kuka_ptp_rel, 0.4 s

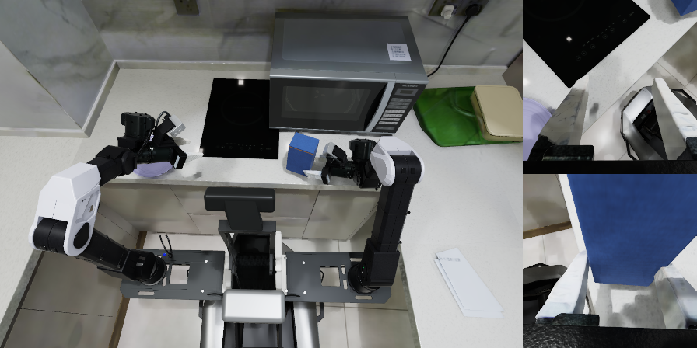R joints 1 125 -34 -46 59 -39, 356 -170 75, 34 87 -35, 93 -37 0, 61. L joints -8 91 -52 7 -34 23, 314 201 213, 52 -59 -62, -74 -67 2, 60. Camera -147 -36 888, 49 3 -87, 4 -100 -2

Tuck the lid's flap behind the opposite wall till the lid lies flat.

R: PTP_REL {A1 -7.34, A2 -1.04, A3 4.27, A4 -4.10, A5 -0.16, A6 0.53}
R: GRIP(49.7)
L: PTP_REL {A1 2.41, A2 -3.73, A3 2.68, A4 -0.07, A5 4.30, A6 -3.61}
L: GRIP(59.6)
